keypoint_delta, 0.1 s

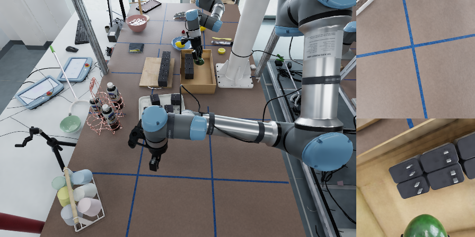R 147 870 1108, 21 93 -30, 43 19 89, 51. L -83 753 322, -4 100 3, 24 -2 97, 88. Camera 1008, 0 82 57, 100 0 0

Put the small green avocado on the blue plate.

R482491606503517554470500484
